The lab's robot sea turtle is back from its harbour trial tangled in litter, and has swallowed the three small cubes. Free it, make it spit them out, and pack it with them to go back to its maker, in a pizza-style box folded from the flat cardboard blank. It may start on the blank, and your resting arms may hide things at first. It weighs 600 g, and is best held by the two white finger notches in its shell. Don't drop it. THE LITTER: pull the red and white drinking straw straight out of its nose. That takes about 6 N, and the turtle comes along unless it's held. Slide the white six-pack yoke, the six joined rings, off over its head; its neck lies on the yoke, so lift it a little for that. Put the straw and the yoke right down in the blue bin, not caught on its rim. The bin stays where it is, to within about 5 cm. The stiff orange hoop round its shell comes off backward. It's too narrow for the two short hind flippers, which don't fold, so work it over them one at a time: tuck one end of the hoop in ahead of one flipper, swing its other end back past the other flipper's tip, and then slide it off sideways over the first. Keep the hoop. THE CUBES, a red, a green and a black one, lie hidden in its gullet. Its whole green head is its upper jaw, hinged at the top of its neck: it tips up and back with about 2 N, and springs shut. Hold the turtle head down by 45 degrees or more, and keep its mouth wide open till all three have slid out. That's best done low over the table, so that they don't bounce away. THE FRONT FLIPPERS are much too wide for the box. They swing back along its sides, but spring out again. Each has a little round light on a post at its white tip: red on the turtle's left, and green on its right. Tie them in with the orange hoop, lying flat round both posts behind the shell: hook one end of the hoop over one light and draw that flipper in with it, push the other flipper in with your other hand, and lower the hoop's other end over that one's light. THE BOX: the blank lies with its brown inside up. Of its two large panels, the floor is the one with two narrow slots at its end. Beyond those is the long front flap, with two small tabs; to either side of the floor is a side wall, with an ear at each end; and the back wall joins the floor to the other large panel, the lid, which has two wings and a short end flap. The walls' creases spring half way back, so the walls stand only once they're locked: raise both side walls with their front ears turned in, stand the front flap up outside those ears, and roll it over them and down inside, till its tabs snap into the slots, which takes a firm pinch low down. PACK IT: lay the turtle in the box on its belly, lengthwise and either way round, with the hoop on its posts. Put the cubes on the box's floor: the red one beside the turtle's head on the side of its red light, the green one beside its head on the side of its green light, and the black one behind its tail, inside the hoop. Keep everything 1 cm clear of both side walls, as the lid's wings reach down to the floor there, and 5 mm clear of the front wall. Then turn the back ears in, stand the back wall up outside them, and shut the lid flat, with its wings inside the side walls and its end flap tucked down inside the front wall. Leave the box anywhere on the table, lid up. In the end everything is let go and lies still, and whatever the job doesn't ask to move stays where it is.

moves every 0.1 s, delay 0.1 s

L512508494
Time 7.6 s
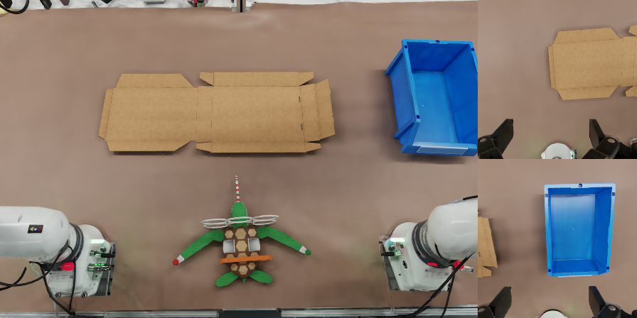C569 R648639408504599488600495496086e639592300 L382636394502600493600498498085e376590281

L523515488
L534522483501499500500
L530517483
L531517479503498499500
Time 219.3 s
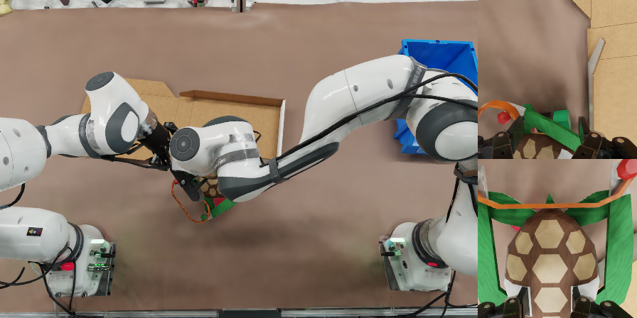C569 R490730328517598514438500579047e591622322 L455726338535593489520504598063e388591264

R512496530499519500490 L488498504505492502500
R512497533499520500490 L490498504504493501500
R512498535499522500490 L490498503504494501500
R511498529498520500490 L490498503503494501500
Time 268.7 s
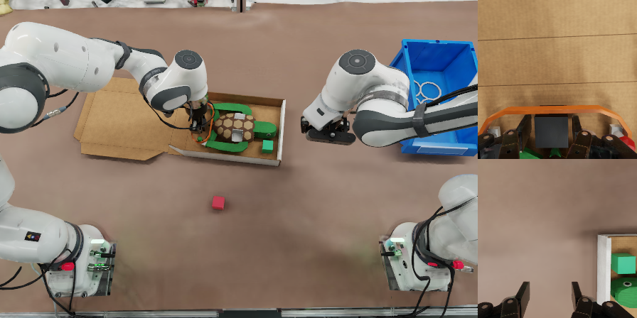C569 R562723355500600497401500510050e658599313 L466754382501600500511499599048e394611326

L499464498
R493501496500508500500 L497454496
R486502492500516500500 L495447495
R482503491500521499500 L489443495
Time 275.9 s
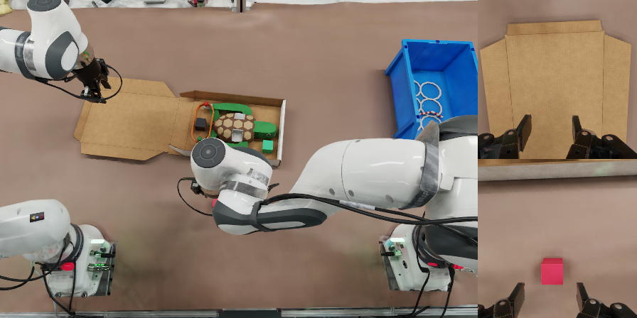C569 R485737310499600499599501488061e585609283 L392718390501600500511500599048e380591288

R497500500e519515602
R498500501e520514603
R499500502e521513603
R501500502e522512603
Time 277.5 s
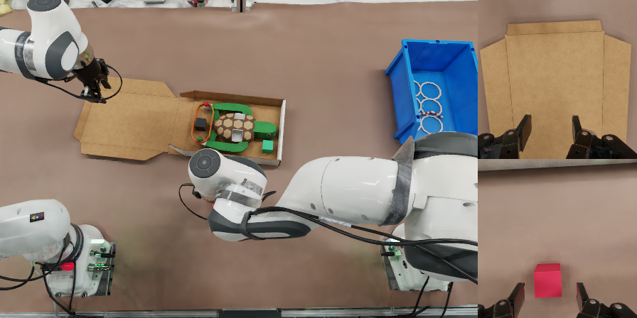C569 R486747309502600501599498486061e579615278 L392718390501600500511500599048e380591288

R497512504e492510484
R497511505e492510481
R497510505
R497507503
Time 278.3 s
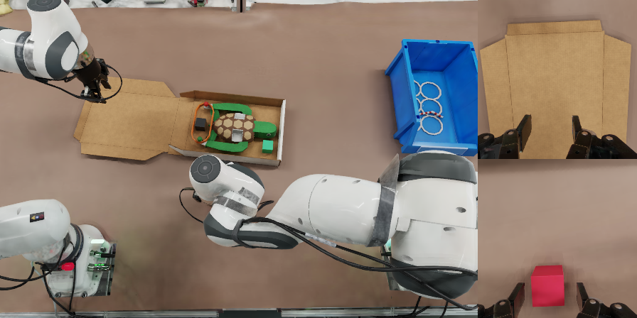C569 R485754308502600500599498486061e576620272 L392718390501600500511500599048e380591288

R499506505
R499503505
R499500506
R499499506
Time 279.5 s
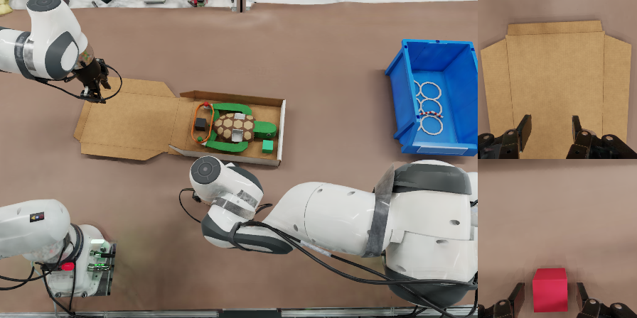C569 R485755308501600500599499487061e574622269 L392718390501600500511500599048e380591287

R502501504
R502502502
R502502500
R502501500
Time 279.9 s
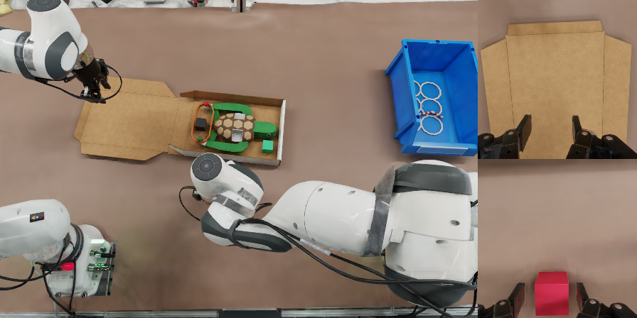C569 R484755309500600500599500487061e574622269 L392718390501600500511500599048e380591287

R502501500
R502501500
R502501500
R502501501
R502501501
R502500500
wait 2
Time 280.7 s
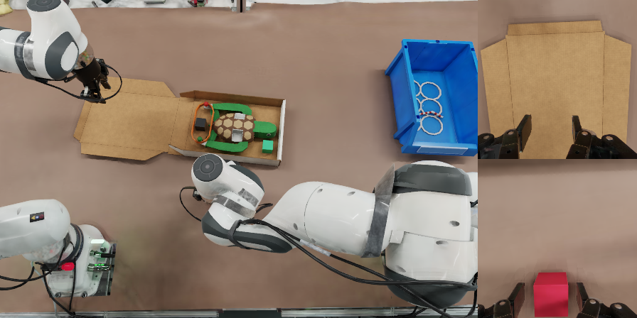C569 R485755309500600500599500487061e574622269 L392718390501600500511500599048e380591287

R501500500500501500460
R501500500500501500460
R501500500500501500460
R501500500500501500460
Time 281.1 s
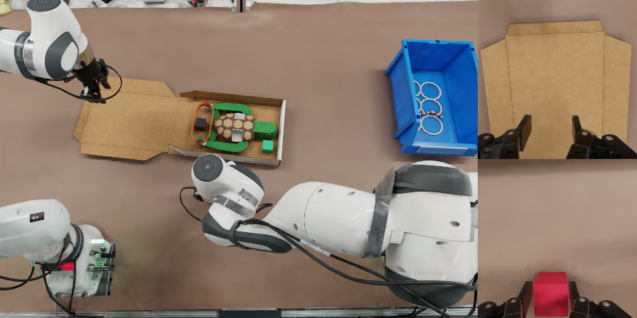C569 R485755309500600500599500487040e574622269 L392718390501600500511500599048e380591287

R501500500500500500466
R501500500500500500466
R501500500500500500466
hold
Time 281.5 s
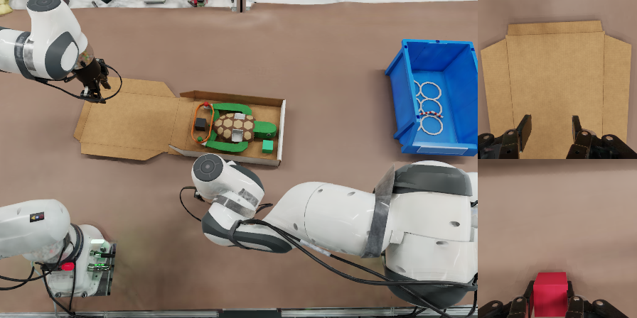C569 R485755309500600500599500487035e575622269 L392718390501600500511500599048e380591287

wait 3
R501480500
R501460500
R503442502
R508430503
R518440515e529468505
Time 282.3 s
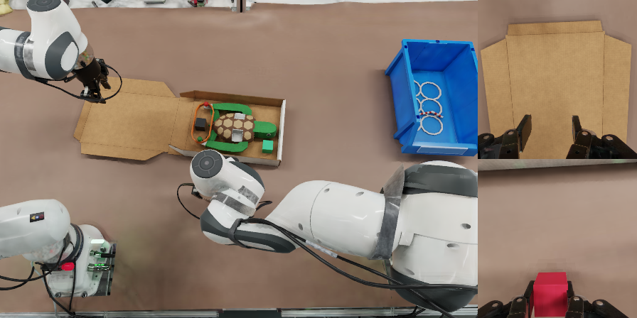C569 R483745311498600501599502488035e578618269 L392718390501600500511500599048e380591287

R526455526499501497490e525473508
R529472530500500497490
R531487534500499496490
R531494536500498496490
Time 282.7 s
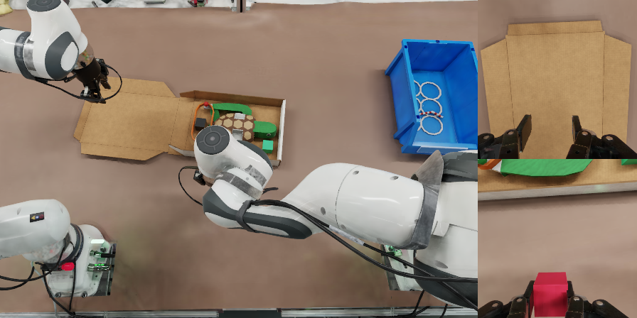C569 R487734318497600500599503486035e583612270 L392718390501600500511500599048e380591287

R528496534500498497490
R528496537500498497490
R527494539500497498490
R525493536500497498490
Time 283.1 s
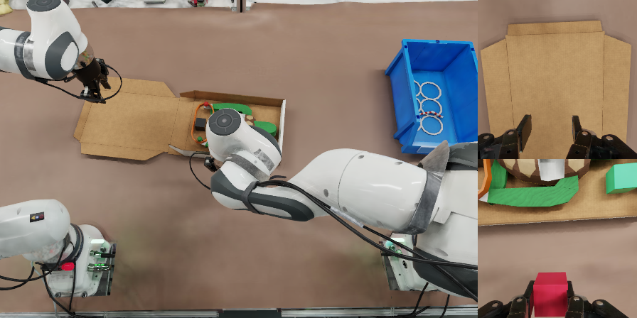C569 R495735330499600500599501486035e584611274 L392718390501600500511500599048e380591287

R525493537e506494513
R526493538e506495513
R524494535
R523495535
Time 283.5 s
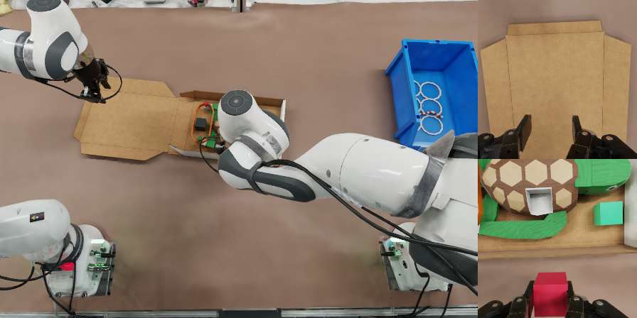C569 R501734341500600501599500487035e584610277 L392718390501600500511500599048e380591287

R523496536
R521496533
R522496535
R522497536
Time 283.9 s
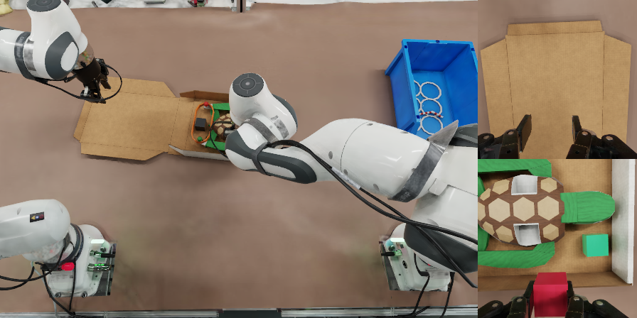C569 R508734353500600502599500487035e584610281 L392718390501600500511500599048e380591287

R520497533
R521497535498498500490
R520497536
R518497534e496506513
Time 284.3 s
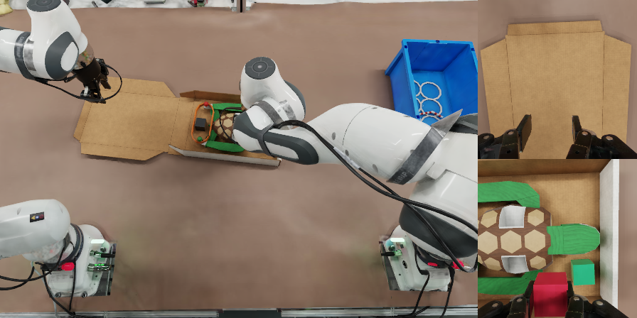C569 R515734364501600502599500488035e585610285 L392718390501600500511500599048e380591287

R518498537e494508513
R518498539
R516501537
R514503536
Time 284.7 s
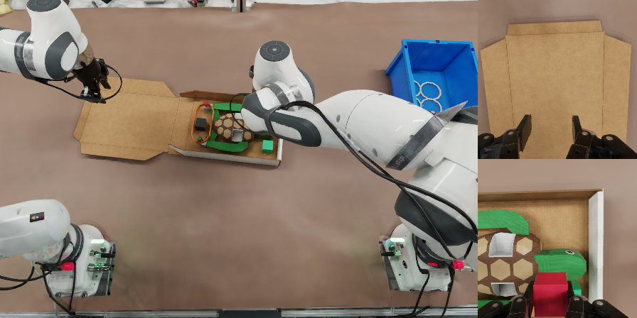C569 R521733375499600502599501489035e585611289 L392718390501600500511500599048e380591287

R512504533
R510504529
R507504524
R504504519
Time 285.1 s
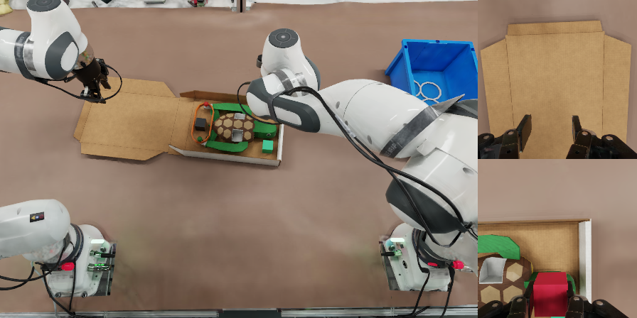C569 R527734384499600502599501488035e584613293 L392718390501600500511500599048e380591287

R501506513
R498509509
R497511507
R497512506
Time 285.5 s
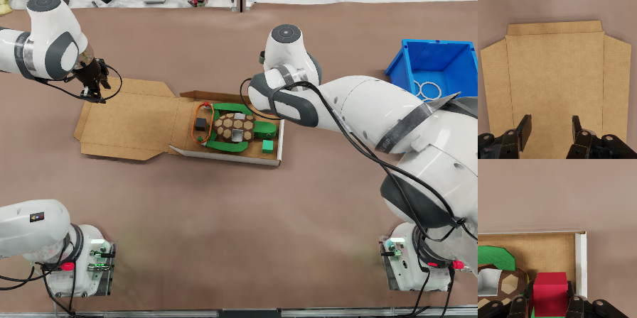C569 R529735388500600502599501488035e583614295 L392718390501600500511500599048e380591287

R497512507
R497511507
R497508507
R496505506
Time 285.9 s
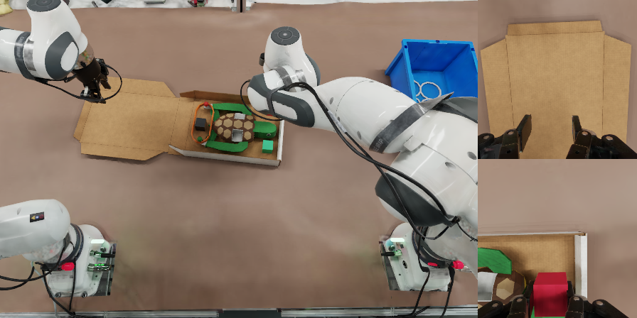C569 R529738388500600501599500489035e581616295 L392718390501600500511500599048e380591287

R495503506
R495502505
R495502505
R495502505
R495502505
R495502504
R495502504
R495503504
R495502504
R495502505
R496502505
R495507505 L512505492
R495513505499498501490 L524509485
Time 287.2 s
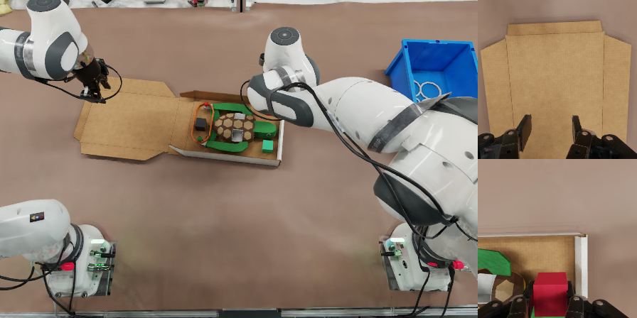C569 R529738389500600501599500489035e581616296 L392718390501600500511500599048e380591287

R495515506 L531511480
R495518507 L536512476
R495519507 L538511474
R495517506 L534509476
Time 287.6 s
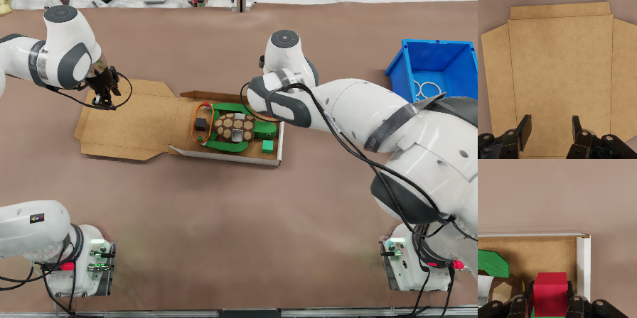C569 R529742389500600501599500490035e580617297 L401722385500600500511500599048e381591287

R494516506 L534508474500499499490
R494515506 L535508473500499499490
R494514507 L533508474500499499490
R494514507 L535508471500498498492
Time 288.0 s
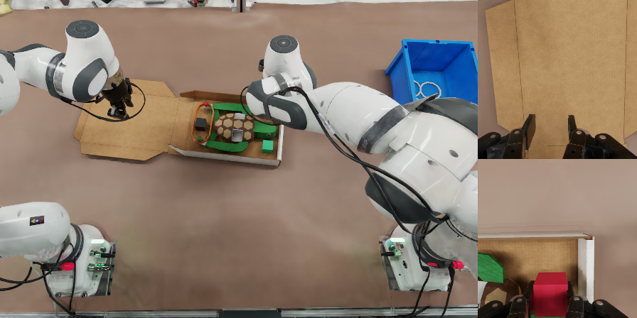C569 R529746389500600501599500490035e579620297 L411726378498600500512500599039e383591285

R494515507 L535508469500498498492
R494514506 L532507471500498498493
R494514506 L532507469500498498493
R494514506 L532508467500498498493
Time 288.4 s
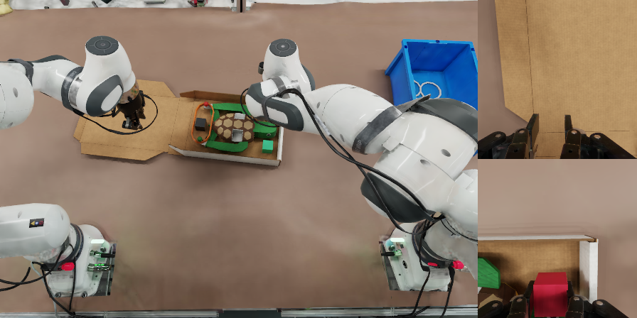C569 R529749389500600501599500490035e577621298 L421730370498600500512500599030e385591284

R494513506 L530507468500499497494
R494514506 L530507466500499498487
R494515505 L530507465500498498487
R494514505 L528506467500498498487
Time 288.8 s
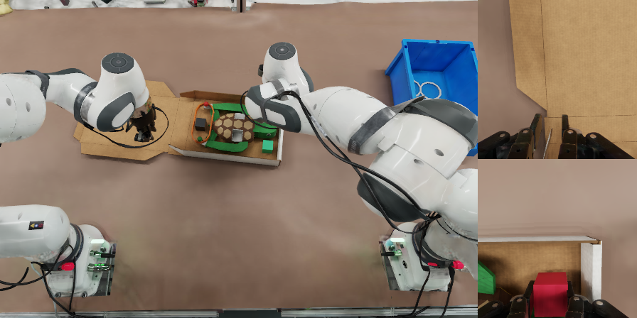C569 R529752389500600501599500490035e576623299 L430733361498600500512500599018e387591282

R494511505 L528509467500498498486
R493507506 L528512467500498498488
R493504506 L525512471500498498489
R494504505 L518520480
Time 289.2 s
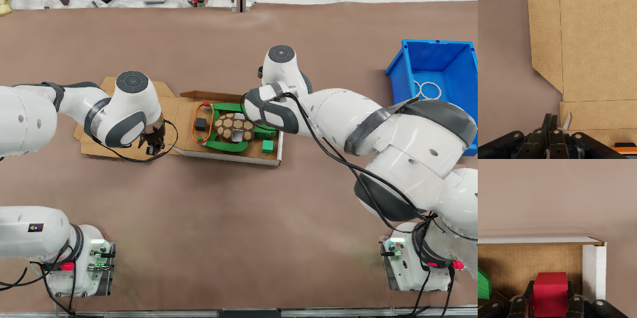C569 R529755389500600501599500490035e575624299 L438737352498600501512499599000e388591281

R494504505 L511529489498499498500
R494504504498499500514 L507535497498499498500
R494504504498499500514 L506539501496499497500
R494494504498499500514 L509532509495499497500
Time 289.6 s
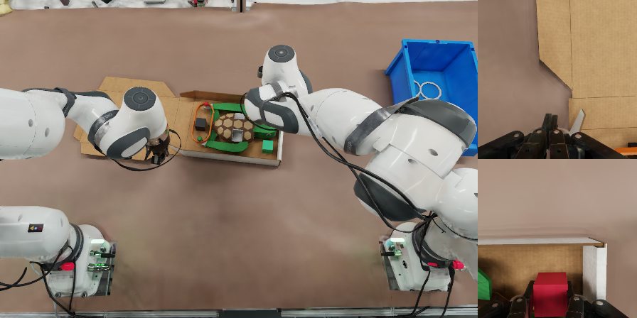C569 R529755389500600502599500490037e575624299 L440743348497600504512496599000e389592285

R495484504498499500511 L510523517495498497500
R497475503 L512513525496498497500
R498469501e507489495 L512506529497499497500
R499471498e506489494 L510504523498499498500
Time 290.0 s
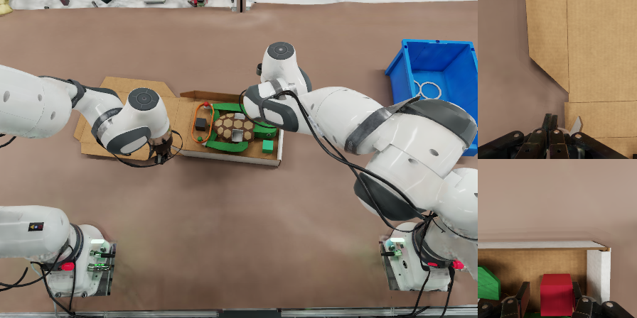C569 R528752391499600502599501490049e576624299 L441749352499600502511498599000e388594297

R500472496 L509503519
R500476495 L508503515
R501479495 L507503514
R503481496 L506503513
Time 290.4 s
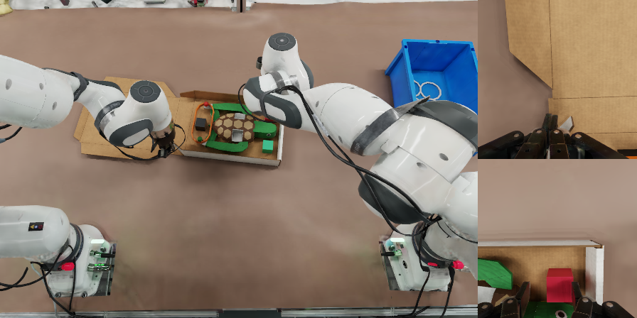C569 R526744391498600502599502490050e577621297 L443749357500600503511497599000e387595302

R504485496 L505504510497499500500
R505489496498499498500 L507504509497499501500
R505492496498499497500 L508504509
R506493496498499497500 L510504510
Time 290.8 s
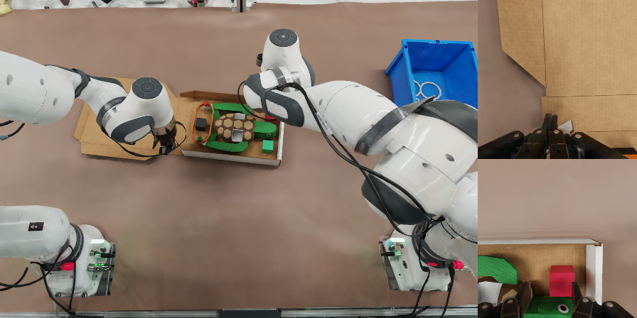C569 R526742391497600502599503490050e578620297 L444749359500600502511498599000e387596304

R506494496498499497500 L511504511
R506494496498499497500 L509505509
R506494496498499497500 L507505506
R506494496498499497500 L505505504
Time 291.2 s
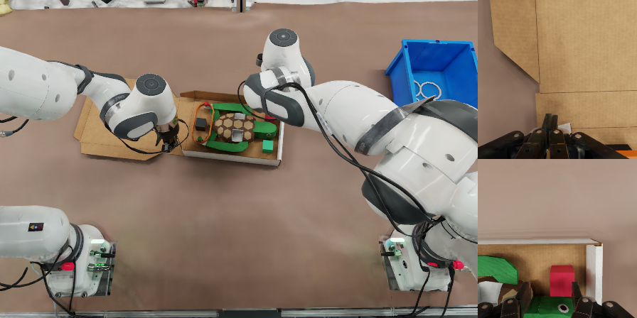C569 R526742391497600502599503490050e578620297 L445749361500600502511498599000e387597306

R506494496498499497500 L503504503
R504494497 L503504503
R502495498 L503504503
R501497499 L503504503
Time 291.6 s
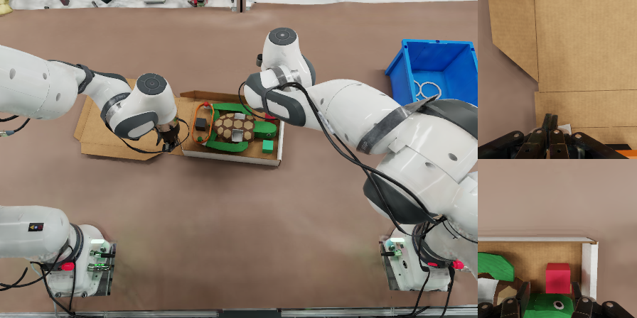C569 R527741390499600500600501492050e578620297 L446749361500600502511498599000e387597306

L503504503
L503504503
L503503503
L503503502
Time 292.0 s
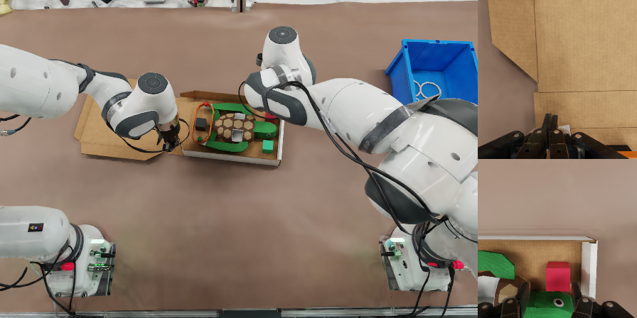C569 R527740390499600500600501492050e579619297 L446749361499600501511499599000e387598307

L502502501
hold
hold
hold
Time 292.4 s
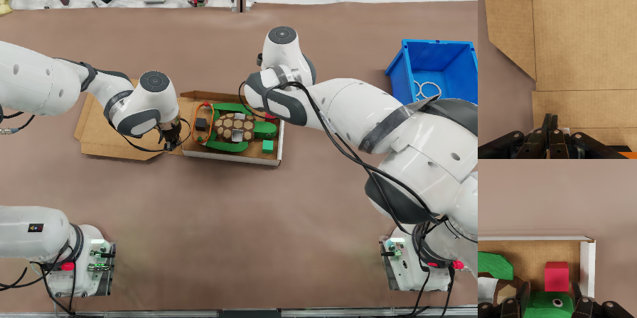C569 R528740390500600500600500491050e579619297 L447750362499600500510500599000e387598309

hold
L504499504
L509499507
L505489510
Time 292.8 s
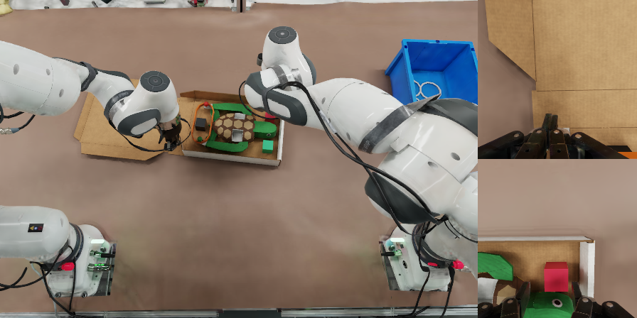C569 R528740390500600500600500490050e579619297 L447750362499600500510500599000e387598309

L500479511
L494469511
L490460509
L490463520
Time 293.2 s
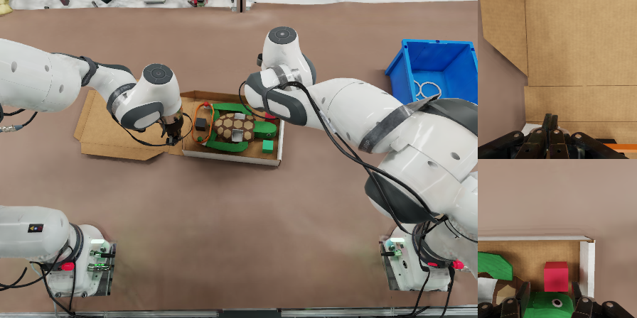C569 R528741390500600500600500490050e579619297 L448746366499600500509500600000e387598308

L492468530
L495478528
L500488533499502498500
L501496537498502498500
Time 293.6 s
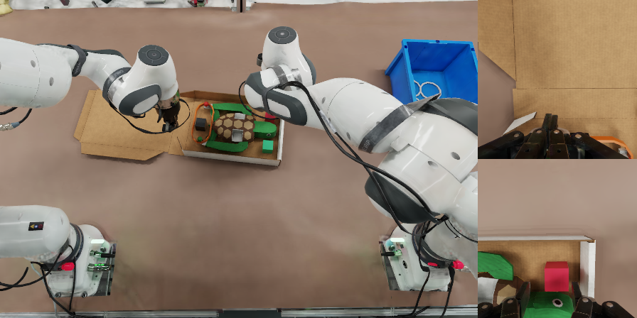C569 R528741390500600500600500490050e579619297 L446737374498600502508498600000e386597305

L503501537497502498500
L504505542497503498500
L506506545497503498500
L507506542497503498500
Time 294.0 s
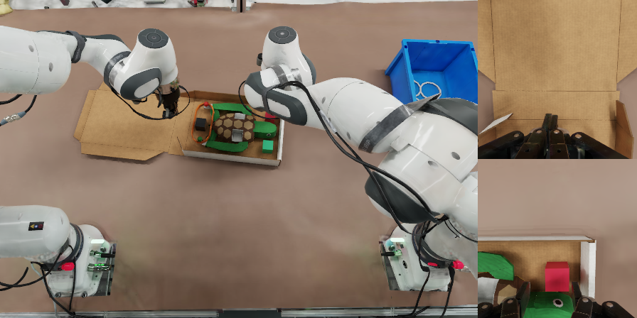C569 R527740390500600500600500490050e579619297 L446736385498600502507498600000e385599311

L508504543498504498500
L509503545498504498500
L509502541498504498500
R493486500499504501500 L508501543498504499500
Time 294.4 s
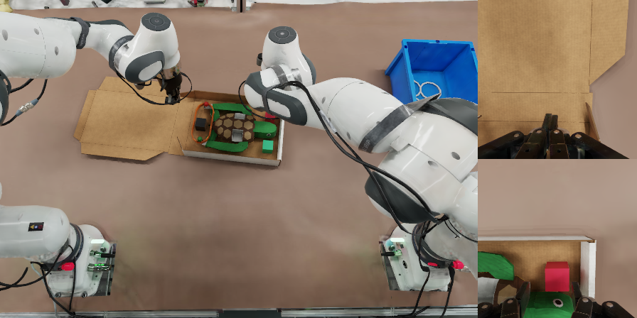C569 R527740390500600500600500490050e579619297 L446737398498600501507499600000e385605320

R487473499498507501500 L508502545499504499500
R485466499497508502500 L508501542499504499500
R476471499496513503500 L509508542499504498500
R470480499494518503500 L509515542498504498500
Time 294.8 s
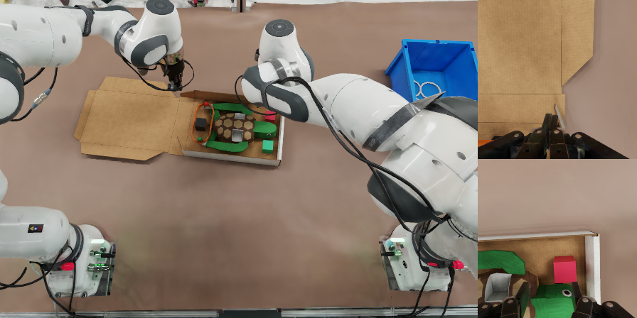C569 R523733390498600497598502482050e580618298 L447737412498600502507499600000e386612329

R476492499495515502500 L508514531498503498500
R470500500495517503500 L507521520498503498500
R463507501494519504500 L506526509499504498500
R455510501493522505500 L504527501499504499500
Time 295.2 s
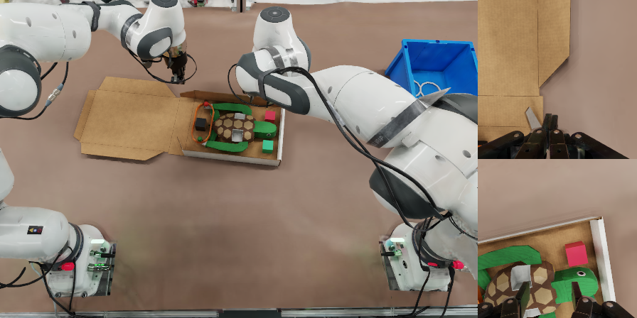C569 R517728389495600493595502467050e580618299 L448742419498600501507500600000e387618335

R450511502493524505500 L504527498500504498500
R448512502493524506500e476536510 L504518492500503498500
R448511502492524506500 L503509486501502498500
R448511502493524506493 L502502479501502498500
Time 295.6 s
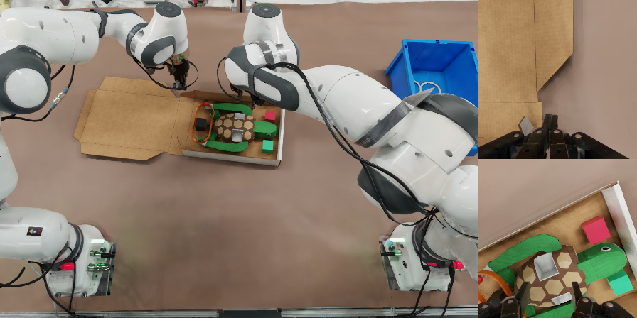C569 R505728387488598488584504445050e577623302 L448750418498600499509501600000e388622337

R449509503493524506493 L500497475
R448508503494524507490 L499494473
R447508501494524508500 L500491472
R447507501494525508493 L503489472
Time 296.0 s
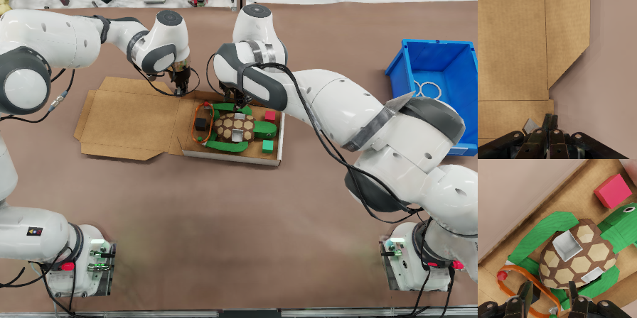C569 R492729387479597485567503426041e573629304 L450753413499600499510501600000e388621336

R447508502495525509500 L506489473
R446508504497525510493 L508490475
R446508504498525510500 L510491476
R446508504498525510493 L503482479
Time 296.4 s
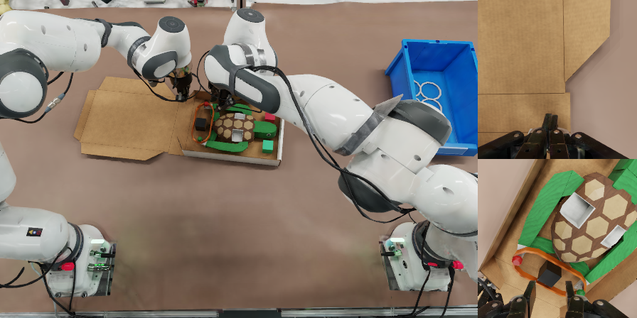C569 R479729386469594486546502411034e571634304 L451752407498600499510501599000e389618334

R447508503498525510500 L496472482
R447508502499525510492e482528487 L483462490499500498514
R447508502500525510500e482530485 L472456494497500498508
R452508502501523509490 L462464502494500498527
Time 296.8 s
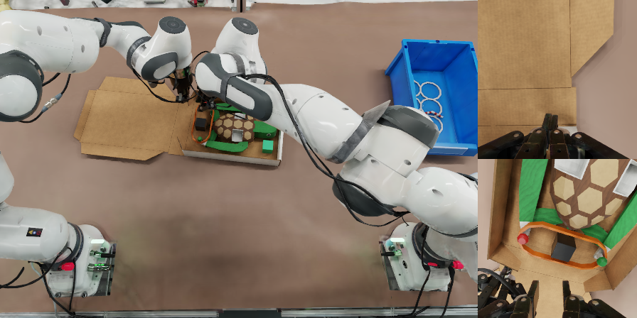C569 R463729385456590493518501402025e568638303 L450746406497600500509500600011e388614331

R457508503502521508493 L458474509492501498516
R461507504502519508493 L460485514490501497518
R464506505502518507493 L464491518489502497527
R465506505502518507494 L468494522488502496520
